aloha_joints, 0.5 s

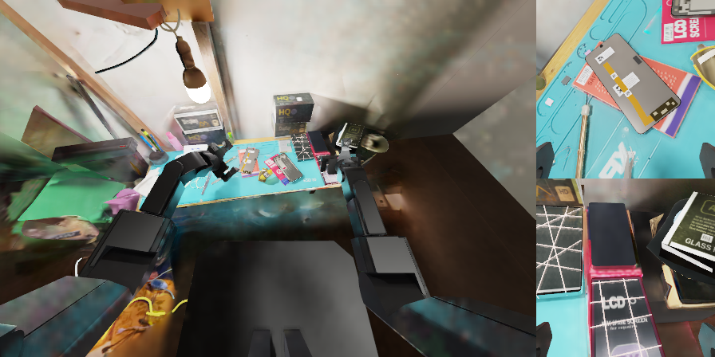R joints -6 8 1 -85 -1 -1 34, 613 -262 122, 85 -8 -53, -1 -99 12, 99. L joints 16 -23 -15 82 10 -38 -38, 596 185 124, 58 -41 -70, -74 -63 -24, 99. Torso joints 260. Base. Camera 220 25 634, 50 0 -87, -1 -100 0
[0.278, -0.408, -0.261, 1.438, 0.183, -0.671, -0.671, 0.99, -0.112, 0.138, 0.015, -1.492, -0.016, -0.012, 0.594, 0.99, 0.260, 0.000, 0.000, 0.000]

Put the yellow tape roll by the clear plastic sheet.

[0.458, -0.426, -0.415, 1.301, 0.208, -0.950, -0.650, 0.99, -0.112, 0.138, 0.015, -1.492, -0.016, -0.012, 0.594, 0.99, 0.260, 0.000, 0.000, 0.000]
